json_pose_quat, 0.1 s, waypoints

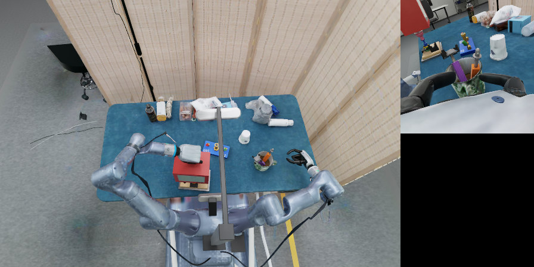R 341 -461 164, 34 91 -23, 88 -40 -27, 33, tips -2 93 120, -15 122 146, -20 78 91, -37 79 82, -54 81 72. L 278 89 324, -7 1 -100, -12 -99 0, 44, tips 1 91 128, 19 126 151, 19 79 82, 36 83 73, 54 83 67. Camera -119 46 1397, 46 -1 -89, -4 -100 -2
{"right": {"position": [0.341, -0.461, 0.164], "rotation": [0.420, -0.701, -0.353, -0.456], "gripper": 0.033, "thumb": [-0.002, 0.093, 0.120], "index": [-0.015, 0.122, 0.146], "middle": [-0.020, 0.078, 0.091], "ring": [-0.037, 0.079, 0.082], "little": [-0.054, 0.081, 0.072]}, "left": {"position": [0.278, 0.089, 0.324], "rotation": [0.004, -0.998, 0.060, 0.035], "gripper": 0.044, "thumb": [0.001, 0.091, 0.128], "index": [0.019, 0.126, 0.151], "middle": [0.019, 0.079, 0.082], "ring": [0.036, 0.083, 0.073], "little": [0.054, 0.083, 0.067]}}

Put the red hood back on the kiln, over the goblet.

{"right": {"rotation": [0.421, -0.704, -0.350, -0.453], "gripper": 0.041, "thumb": [-0.002, 0.094, 0.119], "index": [-0.015, 0.121, 0.146], "middle": [-0.020, 0.078, 0.090]}, "left": {"position": [0.274, 0.086, 0.324], "rotation": [0.004, -0.997, 0.064, 0.035], "gripper": 0.000}}
